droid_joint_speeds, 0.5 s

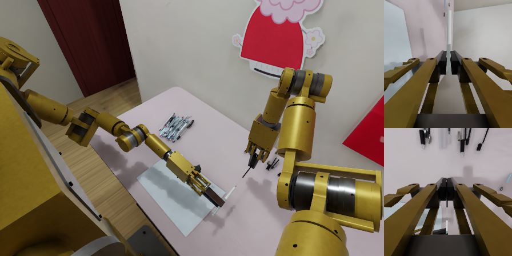R joints -14 84 63 -36 28 109 21, 537 -187 93, -1 -1 -100, 10 -99 1, 2. L joints 55 89 -23 -80 -40 20 -81, 331 -196 86, 11 -96 -25, 2 -25 97, 8. Camera 71 -339 764, 46 49 -74, 73 -69 0

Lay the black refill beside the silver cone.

[0.09, -0.01, 0.03, 0.12, -0.03, -0.01, -0.09, 1.00, -0.01, 0.08, -0.05, -0.01, 0.08, 0.10, -0.06, 1.00]
